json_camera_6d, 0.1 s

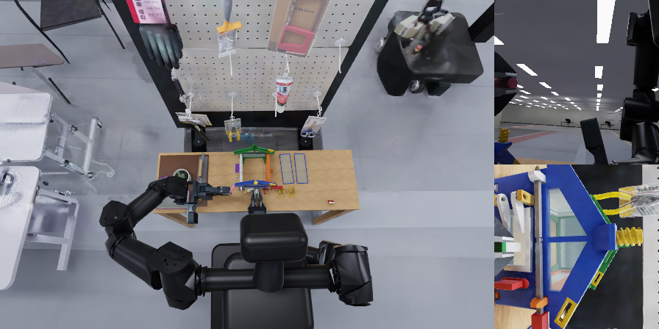R 46 145 1273, 0 -84 54, 100 1 1, 10. L -80 108 1088, 97 -8 -25, 26 35 90, 11. Camera 1354, 0 -32 -95
{"right": {"position": [0.046, 0.145, 1.273], "rotation": [0.017, -0.535, -0.844, 1.000, 0.009, 0.014], "gripper": 0.010}, "left": {"position": [-0.080, 0.108, 1.088], "rotation": [-0.016, 0.935, -0.355, 0.257, 0.347, 0.902], "gripper": 0.011}}

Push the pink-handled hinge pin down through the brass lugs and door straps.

{"right": {"position": [0.046, 0.145, 1.273], "rotation": [0.017, -0.536, -0.844, 1.000, 0.008, 0.014], "gripper": 0.000}, "left": {"position": [-0.076, 0.110, 1.089], "rotation": [0.047, 0.875, -0.481, 0.311, 0.445, 0.840], "gripper": 0.000}}
